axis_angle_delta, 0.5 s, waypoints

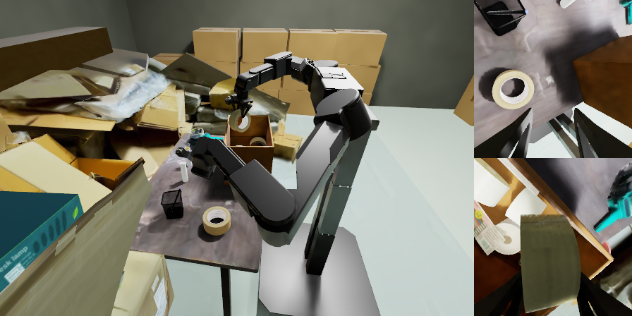R 362 -286 277, 13 -2 -99, 76 -64 11, 52. L 416 198 260, 10 -50 -86, -24 -85 46, 45. Camera 216 869 793, 11 -82 -56, -99 -14 0

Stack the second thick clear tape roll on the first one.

right position: 2.2 8.7 6.0; rotation: 0.66 0.12 -0.74 18.6; gripper: 1.2
left position: 1.5 -3.3 10.9; rotation: -0.95 -0.25 0.19 18.4; gripper: 4.6
